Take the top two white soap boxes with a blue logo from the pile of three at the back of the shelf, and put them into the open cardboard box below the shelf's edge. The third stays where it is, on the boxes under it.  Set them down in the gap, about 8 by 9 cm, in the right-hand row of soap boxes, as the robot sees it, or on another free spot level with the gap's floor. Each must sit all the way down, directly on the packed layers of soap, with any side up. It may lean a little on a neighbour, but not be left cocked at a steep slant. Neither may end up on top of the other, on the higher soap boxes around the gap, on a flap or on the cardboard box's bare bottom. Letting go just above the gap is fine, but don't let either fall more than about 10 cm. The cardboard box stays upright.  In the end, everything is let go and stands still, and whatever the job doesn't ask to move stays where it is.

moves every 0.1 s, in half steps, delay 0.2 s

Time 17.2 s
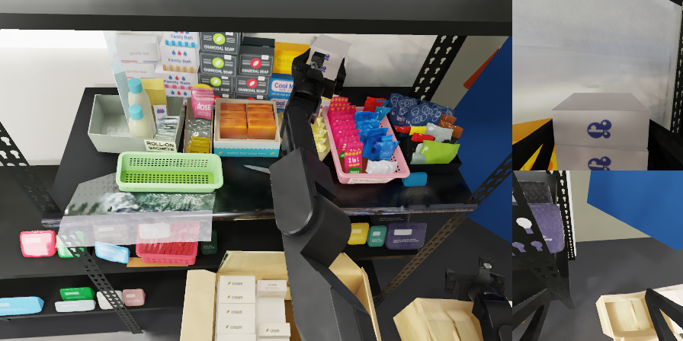C551 R667743357516553583599487489099e662722239 L552629449539472588592501460084e525631331

R502508500 L500470500
R502506500 L500476498e478512496
R500504500 L502480496e480516498
L497484494503502494490
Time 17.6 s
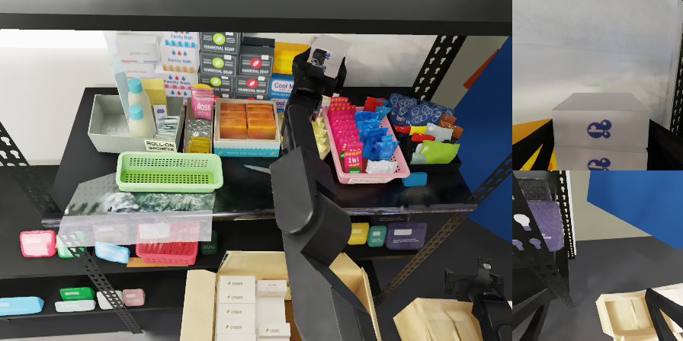C551 R667744357516554583599487489099e662722239 L553628450539476589592501460084e525630331

L492496497
L492496497e492502499
L492492497e498494500
L494498501
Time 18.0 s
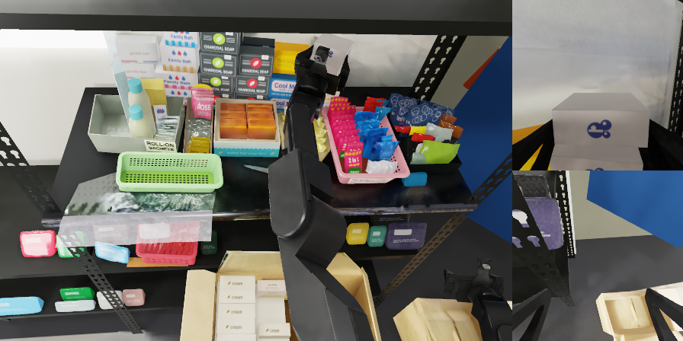C551 R667745357516555582599487489099e662722239 L553627449539475589592500460084e523633331

L492498501501500506490
L496490500
L494488503e498500500
L506488499e496504500
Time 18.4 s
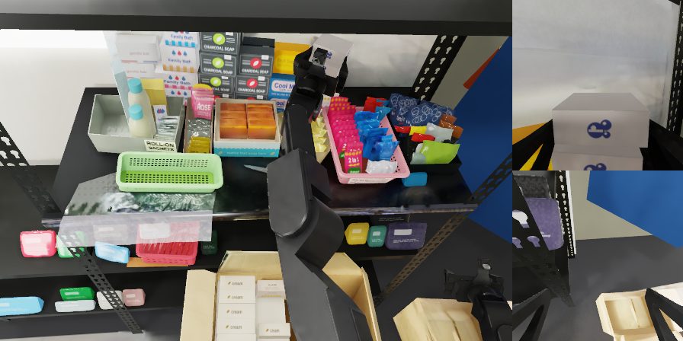C551 R667745357516554582599487489099e662722239 L552627449540475588591501459084e523632331

L506484497503502488490
L510500499
L510502499
L506504501e500500500
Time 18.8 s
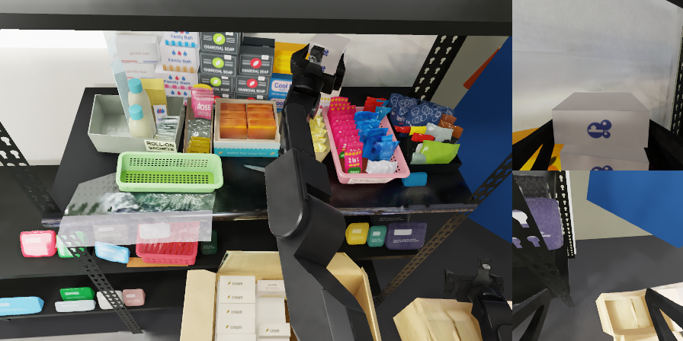C551 R667745357516554582599487489099e662721239 L551626449539473588592500460084e522632331

L498496500e492504499
L494488499501500490490
hold
Le496498498
